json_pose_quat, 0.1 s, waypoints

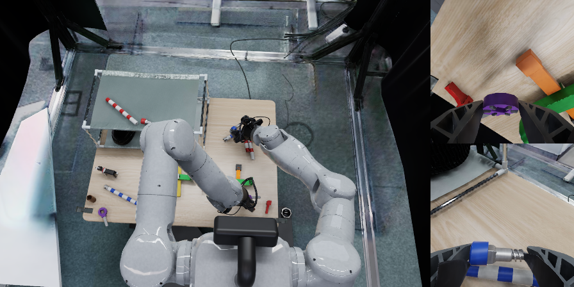R 580 -13 52, 54 49 -68, 67 -74 0, 56. L 268 -55 67, 18 -35 -92, 72 69 -13, 34. Camera -23 53 1304, 38 2 -92, 5 -100 0
{"right": {"position": [0.580, -0.013, 0.052], "rotation": [0.145, -0.856, -0.328, -0.373], "gripper": 0.056}, "left": {"position": [0.268, -0.055, 0.067], "rotation": [0.153, 0.373, 0.906, -0.132], "gripper": 0.034}}

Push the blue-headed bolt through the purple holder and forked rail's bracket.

{"right": {"position": [0.541, 0.002, 0.045], "rotation": [0.183, -0.813, -0.425, -0.352], "gripper": 0.046}, "left": {"position": [0.268, -0.054, 0.067], "rotation": [0.153, 0.372, 0.906, -0.131], "gripper": 0.021}}
